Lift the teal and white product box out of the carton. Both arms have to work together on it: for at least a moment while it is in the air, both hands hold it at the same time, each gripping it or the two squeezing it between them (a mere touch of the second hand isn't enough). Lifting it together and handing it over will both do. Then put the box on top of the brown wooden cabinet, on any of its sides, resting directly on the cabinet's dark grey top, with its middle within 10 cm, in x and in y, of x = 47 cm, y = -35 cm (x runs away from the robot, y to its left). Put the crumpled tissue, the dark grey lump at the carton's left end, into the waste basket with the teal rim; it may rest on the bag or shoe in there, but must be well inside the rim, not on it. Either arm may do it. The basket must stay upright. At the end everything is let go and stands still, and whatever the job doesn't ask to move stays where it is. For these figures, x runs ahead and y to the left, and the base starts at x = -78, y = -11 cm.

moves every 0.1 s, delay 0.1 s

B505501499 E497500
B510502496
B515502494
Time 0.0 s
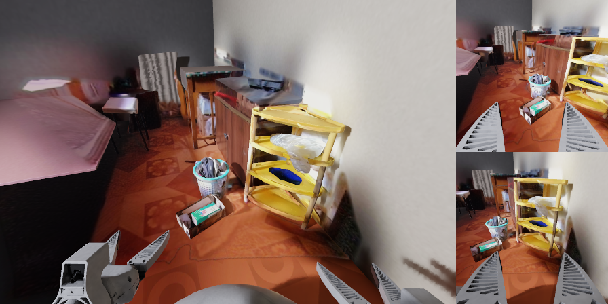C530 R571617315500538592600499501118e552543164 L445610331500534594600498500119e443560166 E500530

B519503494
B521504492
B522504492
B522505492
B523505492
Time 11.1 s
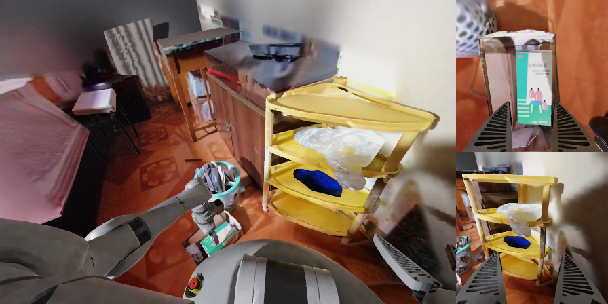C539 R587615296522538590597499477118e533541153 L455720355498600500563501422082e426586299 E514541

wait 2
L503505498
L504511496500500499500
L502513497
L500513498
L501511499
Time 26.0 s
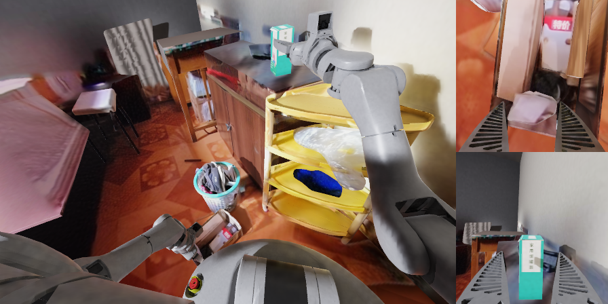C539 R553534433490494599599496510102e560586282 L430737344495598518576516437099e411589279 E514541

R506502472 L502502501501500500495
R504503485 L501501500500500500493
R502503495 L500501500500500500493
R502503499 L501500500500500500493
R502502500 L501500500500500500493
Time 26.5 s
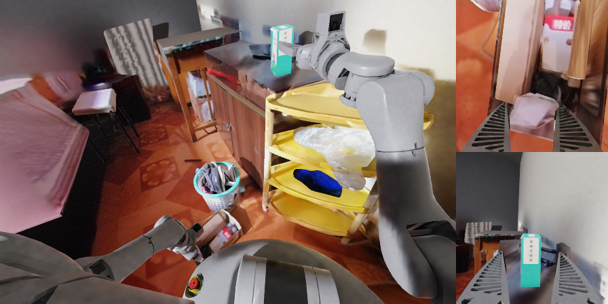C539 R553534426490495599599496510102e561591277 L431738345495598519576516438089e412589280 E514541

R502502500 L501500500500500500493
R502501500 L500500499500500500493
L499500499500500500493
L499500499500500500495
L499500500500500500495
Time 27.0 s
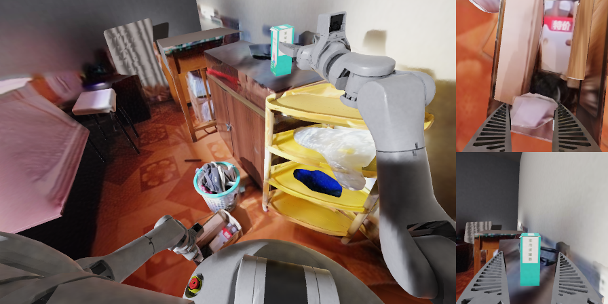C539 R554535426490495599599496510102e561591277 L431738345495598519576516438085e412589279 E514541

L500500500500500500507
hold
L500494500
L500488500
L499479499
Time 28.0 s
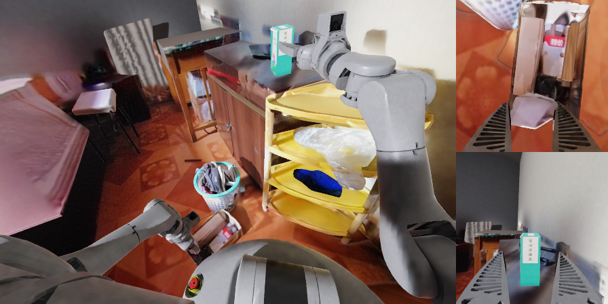C539 R554535426490495599599496510102e561590278 L432713345499599514576510435085e401578278 E514541

L500431517492504493500
L500430527495503493500
L503434538499502494500
L506439543501501494500
L511451554503499495500
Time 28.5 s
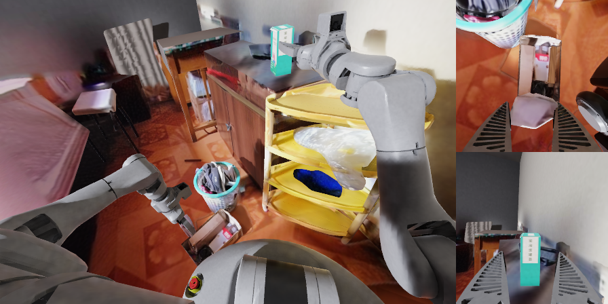C539 R554535426490495599599496510102e561590278 L435679358513599505572494431085e396560291 E514541

L513460563506497496500
L518471573509497498500
L520483573509497501500e527501538
L525490574509498503500
L525491579510500505500
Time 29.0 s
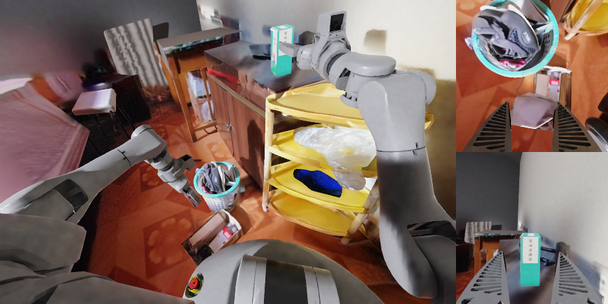C539 R554535426490495599599496510102e561590278 L441672387510598516575503434085e405557305 E514541

L525493568509502506500
L523492557508502507500
L517494539505502506500
L514495527504502504500
L508495515502502502500
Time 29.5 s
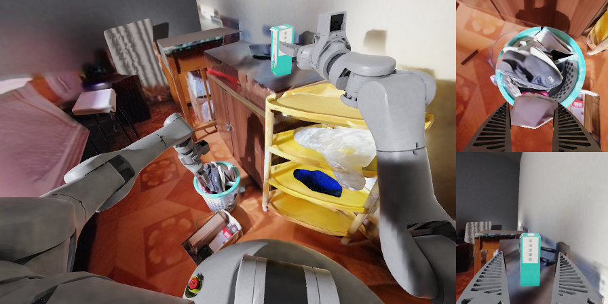C539 R554535426490495599599496510102e561590278 L448671411499597526572519433085e421557319 E514541

L504498506
L502498503
L502499501
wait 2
L501509503501500500500
L502519505
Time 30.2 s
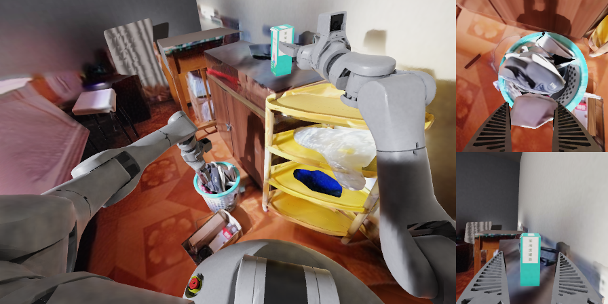C539 R554535426490495599599496510102e561590278 L449671413499596527571520432085e425557321 E514541

L500529502
L501533500
L500532498
L501528498
L501523498
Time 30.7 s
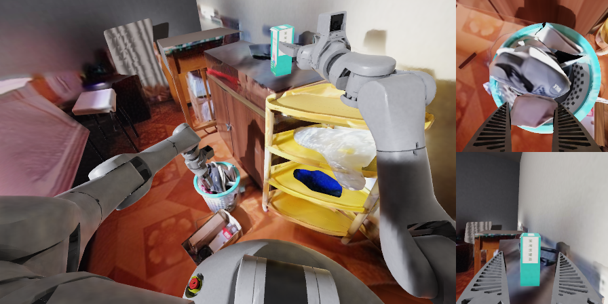C539 R554535426490495599599496510102e561590278 L449685414499596527571520432085e430561322 E514541

L501519498
L501514499
L501510499
L501506499
L501503499
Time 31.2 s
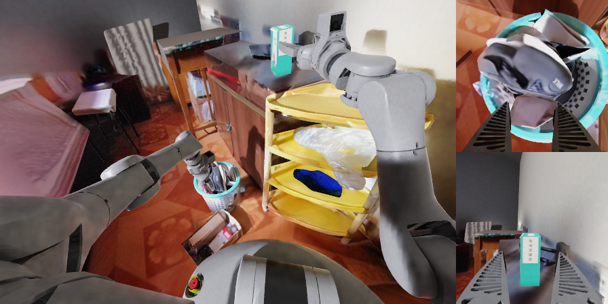C539 R554535426490495599599496510103e561590278 L449691414499596527571520432085e435563322 E514541

L501502499
hold
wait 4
L500501499500499500514
L500501499500499500511
L500501498500500499505
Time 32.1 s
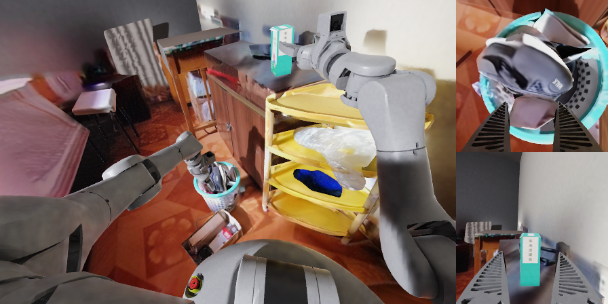C539 R554535426490495599599496510103e561590278 L450691414499596528571520432095e435563322 E514541

hold
hold
hold
L500491498
L500484495
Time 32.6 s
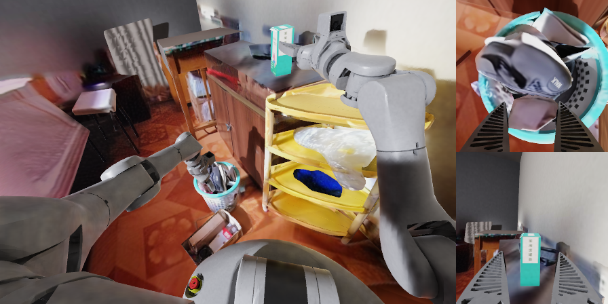C539 R554535426490495599599496510103e561590278 L450690413500596528571520432095e432562321 E514541

L497471491
L496460487
L495455486
L495456486
L496467489
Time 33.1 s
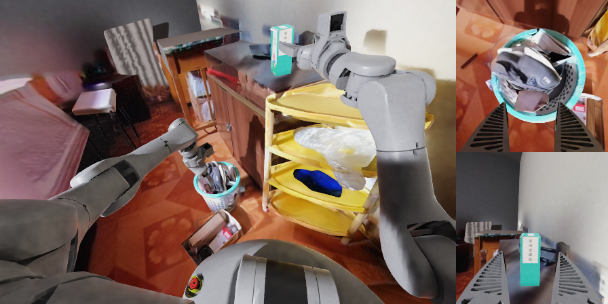C539 R554535426490495599599496510103e561590278 L450669407500596528571520432095e420559317 E514541

L496476492
L497488495
L498496498
hold
hold
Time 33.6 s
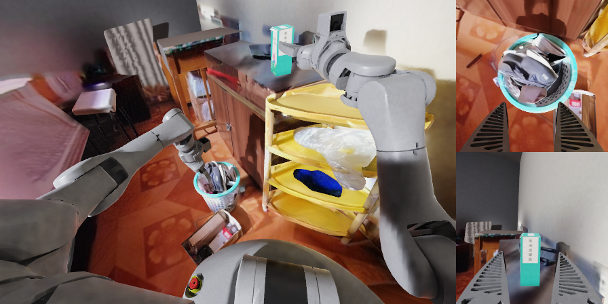C539 R554535426490495599599496510103e561590278 L450665406500596528571520432095e417557316 E514541

hold
hold
hold
hold
hold
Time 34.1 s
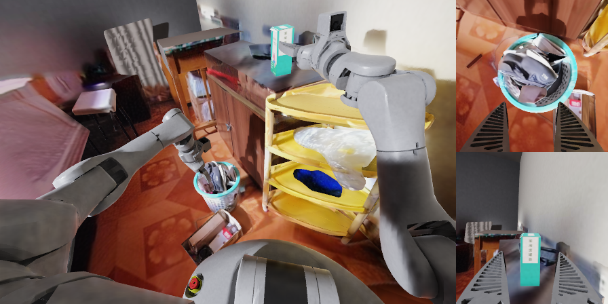C539 R554535426490495599599496510103e561590278 L450665406500596528571520432095e416557316 E514541

hold
hold
hold
hold
hold
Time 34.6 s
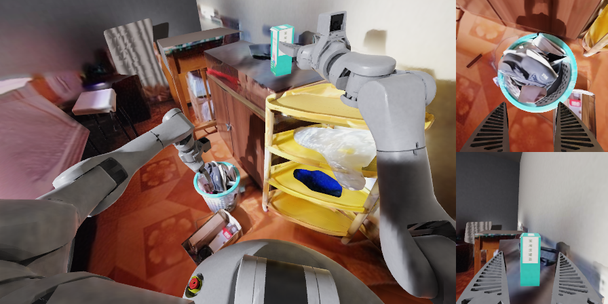C539 R554535426490495599599496510103e561590278 L450665406500596528571520432095e416557316 E514541

done
